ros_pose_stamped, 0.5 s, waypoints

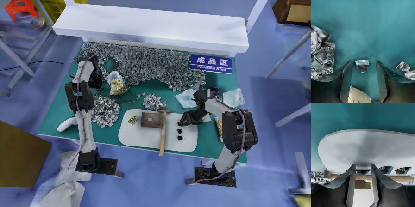R 279 -142 12, -9 29 -95, -97 -26 1, 27. L 482 415 6, -3 24 -97, 100 9 -1, 42. Camera -86 0 929, 46 3 -89, 9 -100 1
right_pose: {position: {x: 0.2793, y: -0.1421, z: 0.0124}, orientation: {x: -0.784, y: 0.601, z: 0.128, w: 0.089}}
right_gripper: {position: 0.0272}
left_pose: {position: {x: 0.4821, y: 0.4152, z: 0.0062}, orientation: {x: -0.670, y: -0.732, z: -0.081, w: 0.093}}
left_gripper: {position: 0.0420}

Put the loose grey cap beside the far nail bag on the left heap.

right_pose: {position: {x: 0.2845, y: -0.1414, z: 0.0257}, orientation: {x: -0.784, y: 0.601, z: 0.113, w: 0.107}}
right_gripper: {position: 0.0391}
left_pose: {position: {x: 0.4783, y: 0.4163, z: 0.0022}, orientation: {x: -0.671, y: -0.731, z: -0.078, w: 0.096}}
left_gripper: {position: 0.0199}
